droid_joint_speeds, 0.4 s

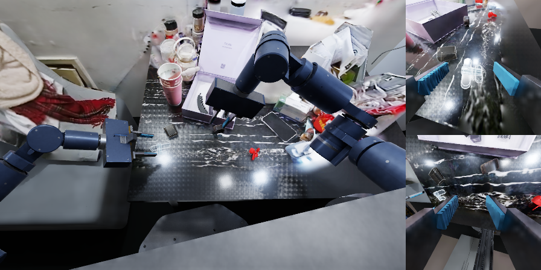R joints 149 -87 37 80 61 -96 -101, 492 -154 134, -1 34 -94, -32 -89 -32, 43. L joints -110 -76 137 -87 -68 54 58, 493 94 57, 4 -82 -57, -100 -4 0, 72. Torso joints 567. Base. Head -12 62. Camera 152 -16 705, 47 -12 -88, -21 -98 2

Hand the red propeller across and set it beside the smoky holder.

[0.01, 0.01, -0.02, 0.00, 0.02, 0.01, -0.32, 0.54, -0.01, 0.01, 0.00, -0.03, 0.01, 0.01, -0.03, 0.19, 0.000, 0.000, 0.000, 0.000, 0.00, 0.00]
